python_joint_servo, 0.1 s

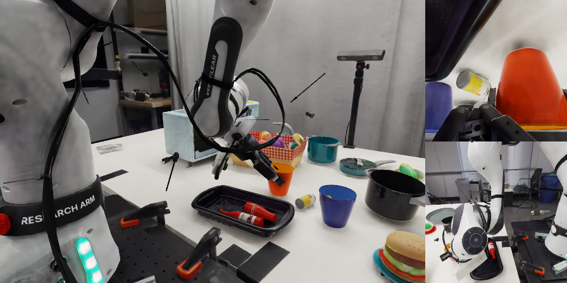R joints -41 42 47 -134 -117 118 147, 540 -30 53, 47 -54 -69, 75 66 0, 73. Camera -70 -396 360, 66 70 -27, 71 -70 -4
arm.servo_j([-0.712, 0.728, 0.820, -2.347, -2.040, 2.053, 2.565])
arm.gripper.move(0.073)

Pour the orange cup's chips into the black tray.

arm.servo_j([-0.863, 0.594, 0.928, -2.385, -1.861, 2.224, 2.405])
arm.gripper.move(0.033)
